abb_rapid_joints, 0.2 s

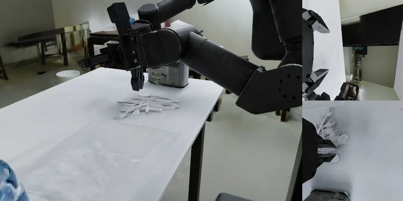R joints -72 -19 99 -74 -151 27 -65, 435 -23 51, 2 1 -100, -1 -100 -1, 20. L joints 19 10 2 -135 9 38 -5, 454 213 201, 94 -17 -30, -17 -99 1, 107. Camera -50 860 392, 40 -84 -37, -90 -44 0
T_ROB_R: MoveAbsJ [-72.4,-19.2,99.3,-74.2,-150.8,27.0,-64.9], vmax, fine, tool0;
T_ROB_R: g_MoveTo 19.8;
T_ROB_L: MoveAbsJ [18.7,9.8,2.1,-135.0,8.7,38.4,-4.7], vmax, fine, tool0;
T_ROB_L: g_MoveTo 106.6;

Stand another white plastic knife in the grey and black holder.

T_ROB_R: MoveAbsJ [-72.4,-15.6,100.5,-66.2,-149.3,30.6,-61.4], vmax, fine, tool0;
T_ROB_R: g_MoveTo 20.6;
